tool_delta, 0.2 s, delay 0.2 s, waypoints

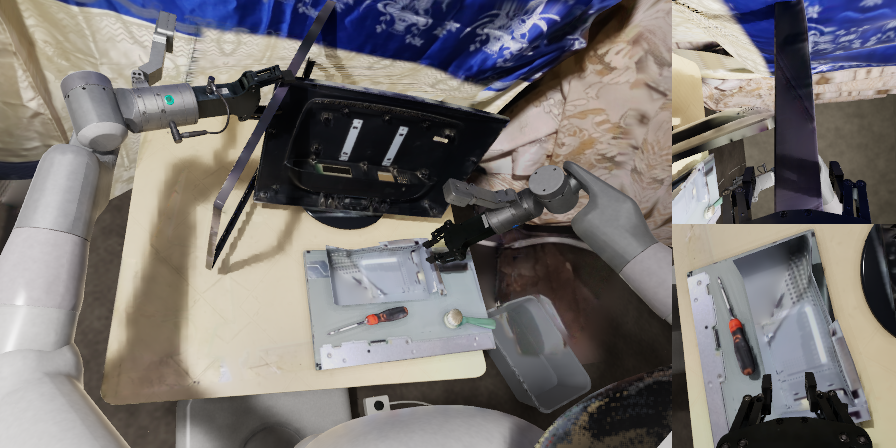R 442 702 302, -49 85 -20, 2 24 97, 31. L 65 499 451, 90 7 44, 8 -100 -1, 70. Camera 871, 28 87 41, 95 -31 0

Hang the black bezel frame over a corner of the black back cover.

R500500500500500500501 L500500491501499500501
